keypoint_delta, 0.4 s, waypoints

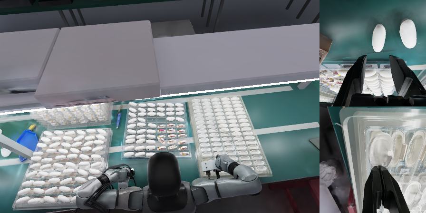R 286 993 247, -3 100 0, -3 0 100, 0. L -197 1002 238, 6 95 31, -99 2 14, 35. Camera 1079, -2 82 57, 100 3 0

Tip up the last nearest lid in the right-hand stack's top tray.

R520506500442490498442491498 L499501500496500500505499499
